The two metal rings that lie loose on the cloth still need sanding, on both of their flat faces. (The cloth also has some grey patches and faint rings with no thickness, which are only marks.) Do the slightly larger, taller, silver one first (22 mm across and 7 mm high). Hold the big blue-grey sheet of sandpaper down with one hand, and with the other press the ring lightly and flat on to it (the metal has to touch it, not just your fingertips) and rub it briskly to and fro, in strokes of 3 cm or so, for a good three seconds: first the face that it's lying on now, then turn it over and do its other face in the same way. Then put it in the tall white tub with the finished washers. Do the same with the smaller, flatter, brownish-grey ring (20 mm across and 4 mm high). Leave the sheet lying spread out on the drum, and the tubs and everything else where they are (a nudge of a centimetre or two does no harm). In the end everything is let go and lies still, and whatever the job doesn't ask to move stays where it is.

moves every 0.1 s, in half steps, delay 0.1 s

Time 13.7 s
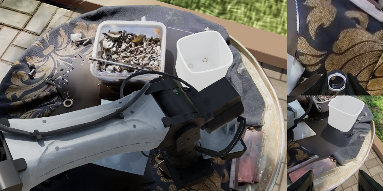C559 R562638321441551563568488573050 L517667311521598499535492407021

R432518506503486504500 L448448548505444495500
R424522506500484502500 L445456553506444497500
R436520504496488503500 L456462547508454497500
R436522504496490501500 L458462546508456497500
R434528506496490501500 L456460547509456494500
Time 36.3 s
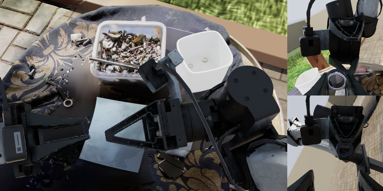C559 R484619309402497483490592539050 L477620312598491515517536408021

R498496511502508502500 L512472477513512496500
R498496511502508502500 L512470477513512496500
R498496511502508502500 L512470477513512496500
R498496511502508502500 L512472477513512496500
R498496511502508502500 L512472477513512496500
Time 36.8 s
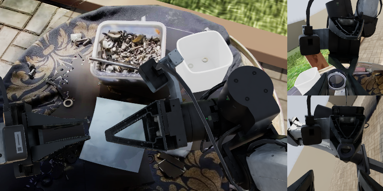C559 R484619309402497483490592539050 L477620312598491515517536408021

R498496511502508502500 L515472473513512496500
R498496509502506502500 L519474468513514494500
R499498506 L519474468513514494500
R499498504 L517480470511514496500
L519482468508514497500
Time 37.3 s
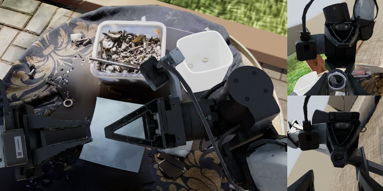C559 R484619310401497485491592539050 L478619310599489512515538409021

L518482466509514496500
L515482471508512497500
L512482475508510497500
L510482478508510499500
L509484480508510499500
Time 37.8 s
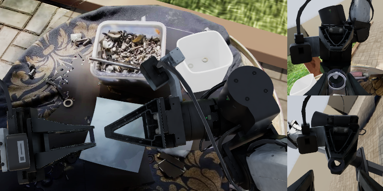C559 R484619310401497486491592539050 L479619308599489510513539409021

L509480480509510496500
L509478480509508496500
L509480480509510496500
L509480480509510496500
L509480480509508496500
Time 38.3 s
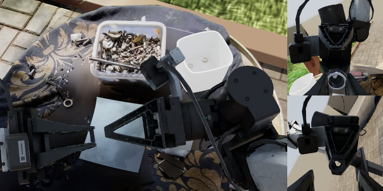C559 R484619310401497486491591540050 L479619308599489510513539409021

L509480480508510497500
L509480480508510497500
L509480480509510496500
L509480480509508496500
L509480480508510497500
L509482480508510497500
L509480480508510497500
L509482480508510497500
L509480480508508497500
L509480480508508497500
L509480480508510497500
L509480480508510497500
L509480480508510497500
L508482478508510497500
L509480480508508497500
L507482480508508497500
L507482482508508497500
L507482482508508497500
L505482483508508497500
R495500495 L507486484506508499500
R492500489500496500500 L507490484504506499500
R489500486 L507492484504506499500
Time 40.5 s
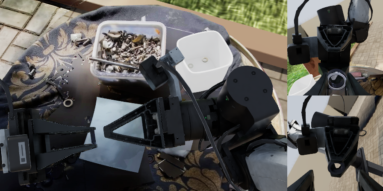C559 R483619309401496485491591540050 L480620308599489509513538408021

R489500486500496500500 L507488484506506497500
R489500486500494500500 L507488484506506497500
R491500485 L507488484506506497500
R494500491 L507490484504506499500
R499500494 L508492486504506499500
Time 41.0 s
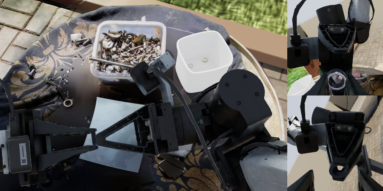C559 R481619307402496482489591540050 L480619307599489508512539409021

R502500498 L506490487504506499500
R502502498 L506488487506506497500
R502502498 L506488487506506497500
R502502498 L506488487506506497500
L506490487504506499500
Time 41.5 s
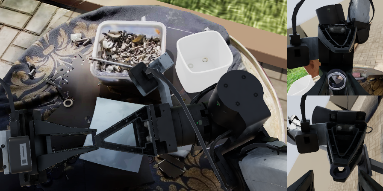C559 R481619307402496481489591540050 L480619307599489508512539409021

L506490487504506499500
L506490487504506499500
L506488487506506497500
L506486487506506497500
L506488487506506497500
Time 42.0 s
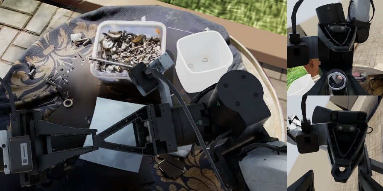C559 R481619307402496481489591540050 L480620307599489508512539409021

L506490487504506499500
L506490487504506499500
L506488487504506499500
L506486487506506497500
L506484487506506497500
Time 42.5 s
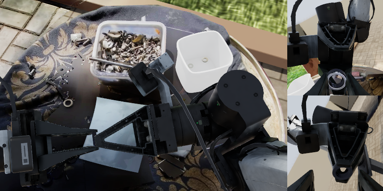C559 R481619307402496481489591540050 L480620307599490508512538408021

L506484487506506497500
L506486487506506497500
L506486487506506497500
L506486487506506497500
L506488487506506497500
L506488487506506497500
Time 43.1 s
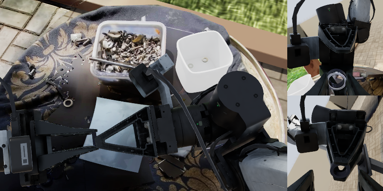C559 R481619306402497482489591539050 L480620307599489508512539409021

L506488487504506499500
L506490487504506499500
L506488487506506497500
L505484485508506497500
L506486487506506497500
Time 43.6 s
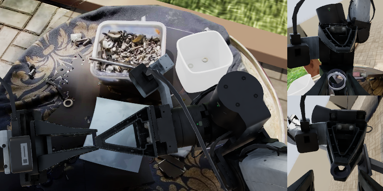C559 R481619306402497482489591539050 L480620307599489508512539409021

L506488487504506499500
L506488487504506499500
L506488487504506497500
L505484485508506497500
R503502506498500498500 L506484487506506497500
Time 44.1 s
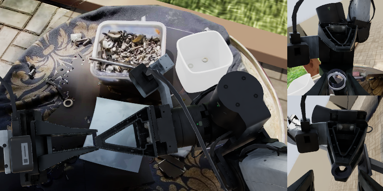C559 R481619306402497482489591539050 L480620307599489508512538408021

R506504509493502497500 L506486487506506497500
R503504508493502497500 L506486487506506497500
R503504506 L506486487506506497500
R503502506 L506488487504506499500
R503502506 L506488487504506499500
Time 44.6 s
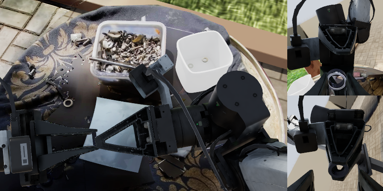C559 R481620306402497482490592538050 L480620307599489508512538408021

R503502506 L504486489506504497500
R503502506 L504484489508504497500
R503502506 L504484489506504497500
R503500506 L502488489506504497500
R503500506 L502488489506504497500
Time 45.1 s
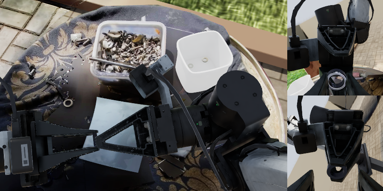C559 R481620307402497482491592537050 L480620307599489508511539408021

R503498504 L502488489
L502492491
L502492491
L502492491
L502492491
L502492491
L502492491
L502492491
L502492491
L502494491
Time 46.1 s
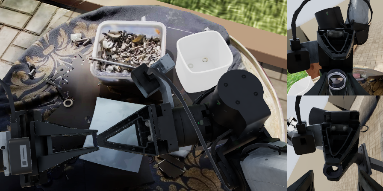C559 R482620307402497482491593537050 L481619307599488507511540409021

L501494494
L501494496
L501494496
L501494496
L501494496
L501494496
L501494496
L499494496
L500494498
L500494498
R495500495500498500500 L502496498500502500500
R492500491500496500500 L501498496498502502500
R492498491 L502498498
R492498491 L502494498
R492498491 L502496500
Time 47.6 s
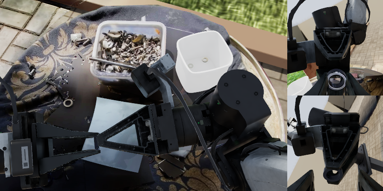C559 R482620307402497483491593536050 L481619306599489506510538408021

R493498493 L502494500
R495498493 L500496500
R495498495 L500494500
R495500495 L500496502
R495500493 L500494500
R493498493 L500496500
R493498493 L500496502
R495498493 L500496500
R495498493 L500496500
R495498495 L500496502
R495500495 L500496502
R493500493 L500496502
R493500493 L500496500
R493500495 L500496500
R495500495 L500496502
R495500495 L500496502
R493500493 L500496502
R493500493 L500496502
R493500493 L500496502
R495500495 L500496502
R495500495
R495500495
R495500495
R495500495 L500502500498500500500
R497500496 L500506500496500503500
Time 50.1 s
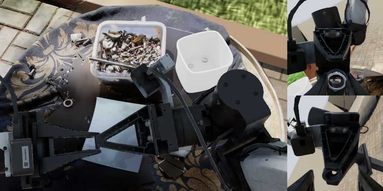C559 R481620307402497482491593536050 L481619306599489506509538408021

L500506500
hold
hold
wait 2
R498500502502500500495
R498500502502500500495
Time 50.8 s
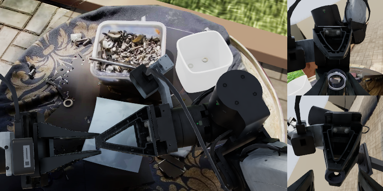C559 R481620307402497482491593536048 L481620306599490506509537408021

R500500500500500500490
R500502500502500500490
R500502500500500500490
R500502500502500500490
R500502500502500500490
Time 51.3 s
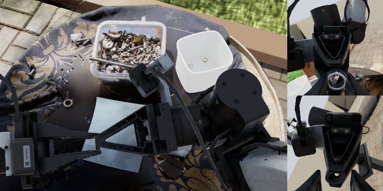C559 R481620307402497482491593536030 L481620306599490506509537408021

R500502500502500500490
R500502500502500500490
R500502500502500500490
R500500500502500502490
R500500500502500502495
